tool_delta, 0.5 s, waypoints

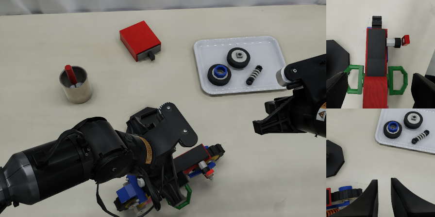R 224 488 272, -22 79 58, 93 0 36, 14. L 36 551 184, 45 86 23, 48 -2 -88, 74. Camera 737, 3 88 47, 100 -4 0

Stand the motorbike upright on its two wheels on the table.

R501500499500499501501 L513495452502500500501
